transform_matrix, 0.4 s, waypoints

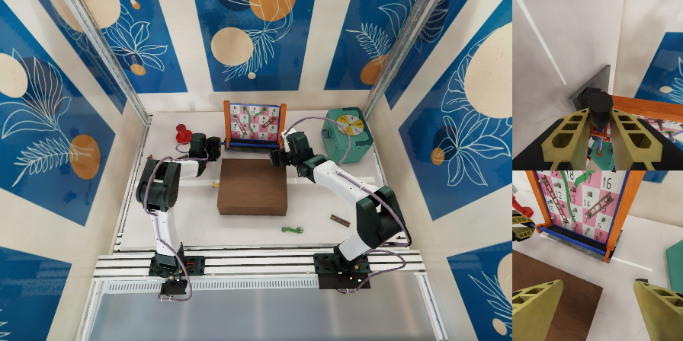R 402 -112 166, 71 23 -66, 31 -95 1, 89. L 514 173 74, 80 -33 -50, 51 -6 86, 22. Camera -146 7 973, 50 0 -87, -2 -100 -1
right matrix: 0.625 0.315 0.714 0.402 0.212 -0.949 0.233 -0.112 0.751 0.006 -0.660 0.166; gripper: 0.089
left matrix: 0.312 0.514 0.799 0.514 0.942 -0.056 -0.332 0.173 -0.126 0.856 -0.501 0.074; gripper: 0.022

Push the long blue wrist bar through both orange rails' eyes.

right matrix: 0.625 0.315 0.714 0.402 0.214 -0.949 0.232 -0.112 0.751 0.008 -0.660 0.166; gripper: 0.090
left matrix: 0.331 0.516 0.790 0.514 0.934 -0.060 -0.352 0.162 -0.134 0.854 -0.502 0.074; gripper: 0.000
